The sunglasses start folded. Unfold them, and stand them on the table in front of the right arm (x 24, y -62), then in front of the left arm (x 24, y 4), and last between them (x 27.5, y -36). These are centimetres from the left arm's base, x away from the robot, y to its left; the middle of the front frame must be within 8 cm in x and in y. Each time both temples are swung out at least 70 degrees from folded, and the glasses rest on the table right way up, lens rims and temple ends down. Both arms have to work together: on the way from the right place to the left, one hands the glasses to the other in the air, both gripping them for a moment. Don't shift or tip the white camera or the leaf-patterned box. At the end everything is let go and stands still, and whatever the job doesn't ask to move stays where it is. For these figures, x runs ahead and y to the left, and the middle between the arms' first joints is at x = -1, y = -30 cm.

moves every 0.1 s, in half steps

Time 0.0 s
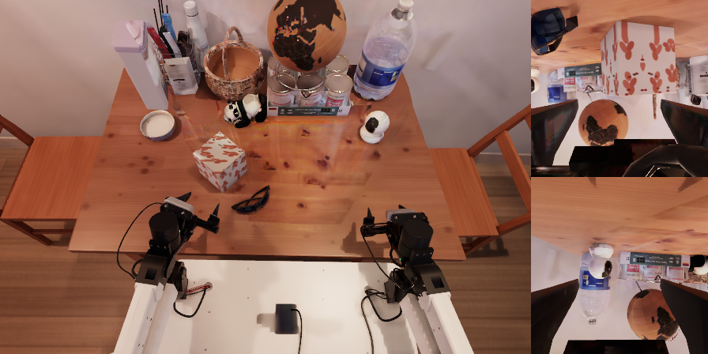C561 R583709339498548588400507494087 L456704345534538586408495538087

R488500501496504503500 L506498496500502500494
R476500504493508505500 L511494492498506499494
R456500507487520509495 L522490484496512498483
R441498511484528514495 L531482478497516496486
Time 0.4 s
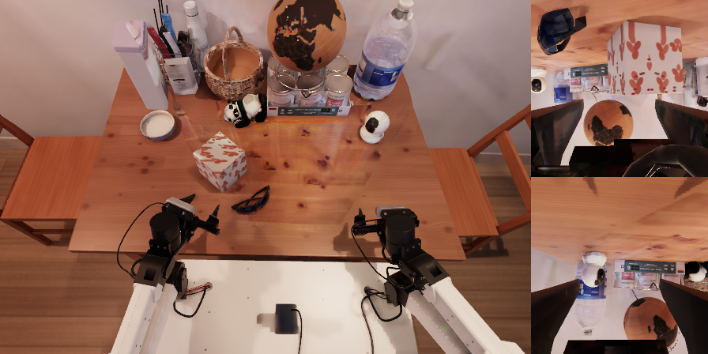C561 R574710339499556583400504496084 L458703343538539584410496543072

R463494511492526512500 L525488481499512497493
R464496509493528514495 L522488484499510497486
R446498509486528515495 L524488483496512498486
R452502507487524513500 L521486486498510499493
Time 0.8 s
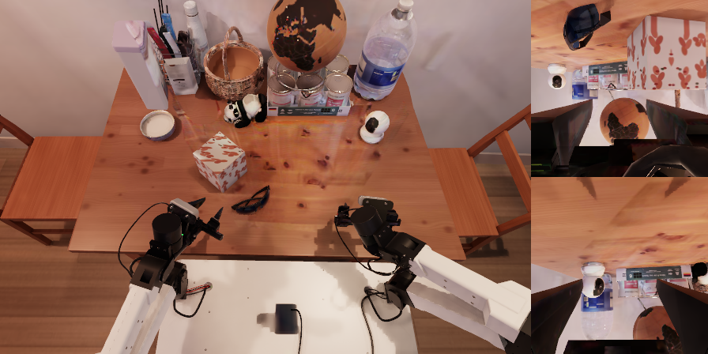C561 R564709341505563577401496509078 L463701339546539580414499551056

R454504506487528513495 L518488487498508499488
R444506505482530513495 L519488485496510498489
R453506503486524511500 L515488488499508497494
R456508503484524510495 L517492488499508497490
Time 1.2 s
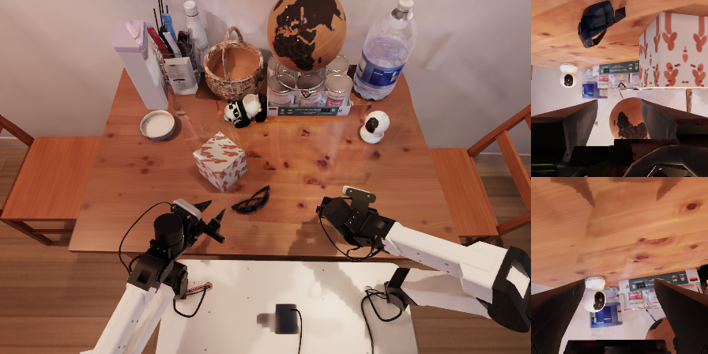C561 R553709343510572569403490524073 L466700337551540576417500555043

R445508503481526511495 L520490488499510497490
R451510500484522510500 L514488489498506499495
R452512498482524509495 L512490490498506499492
R444512501479526510500 L512492490498506499492
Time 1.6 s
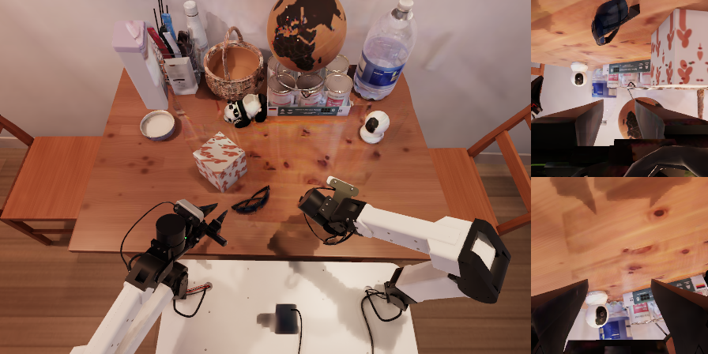C561 R541710345513580559409486539066 L469698335555540573420502560031

R453512501482520509500 L511492492
R454514497482522509495 L511492492500506500494
R445514499478524509500 L511492492500504500494
R453516496481520506500 L510492494498504499500
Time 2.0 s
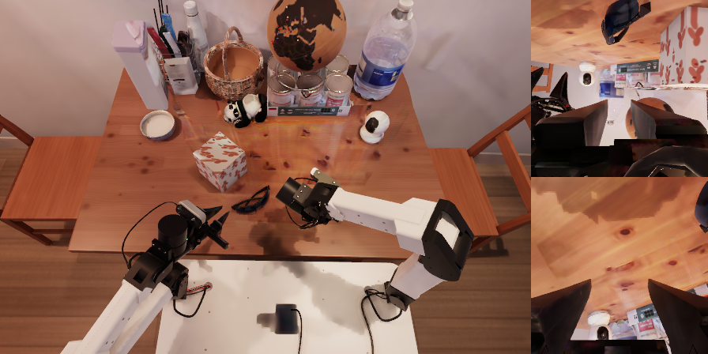C561 R529711347512587547416483552060 L472697333558540571422503563023

R455516495481520506500 L507492495499504497494
R445516499479524507500 L510492494499504497494
R453516499481520506500 L511492492
R455520495479522505491 L510490494500504500494
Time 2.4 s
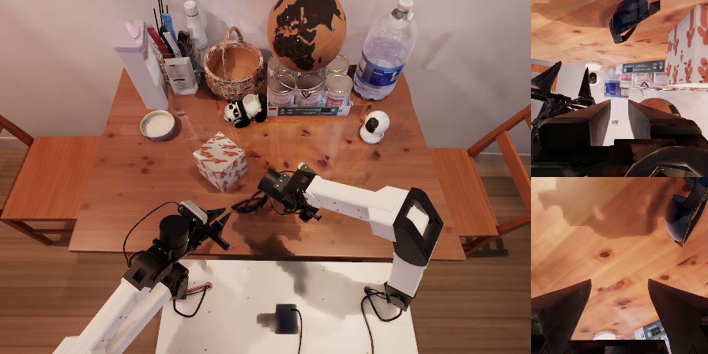C561 R518713348510593536425484564058 L474697332561541568424504565016

R445520497479524507491 L507490495500504500494
R455520495482520504500 L507492495
R456520494480520504495 L508492493501506498500
R448520496478522504500 L510492494
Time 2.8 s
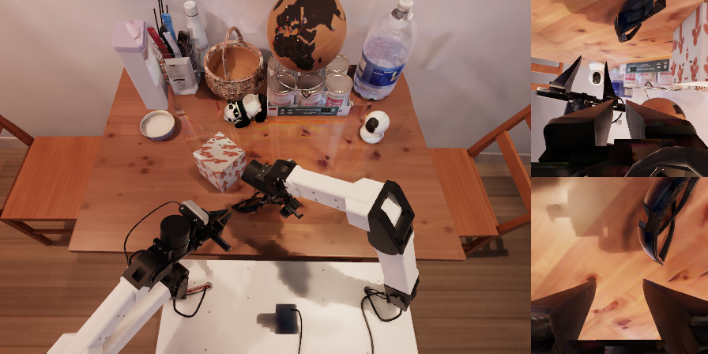C561 R506714349506597524435486574049 L475696331563541567426505567012

R455522495480520504500 L510492494500506500500
R468522493481518502500 L507490495500504500494
R474518494484516501500 L506492496501504498494
R478520495485514499500 L506494496
